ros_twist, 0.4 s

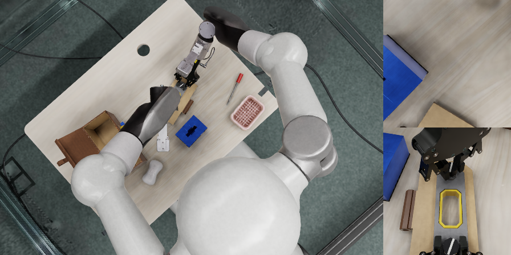R 389 -162 35, -21 73 -65, 96 28 0, 22. L 360 -54 44, 0 0 -100, 64 76 0, 18. Camera 182 -22 1421, 5 -4 -100, -67 -74 0

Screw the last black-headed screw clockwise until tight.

right_twist: {linear: {x: 0.000, y: 0.000, z: 0.000}, angular: {x: 0.00, y: 0.00, z: 0.00}}
right_gripper: {position: 0.021}
left_twist: {linear: {x: -0.001, y: 0.001, z: -0.001}, angular: {x: -0.01, y: -0.01, z: 0.03}}
left_gripper: {position: 0.032}
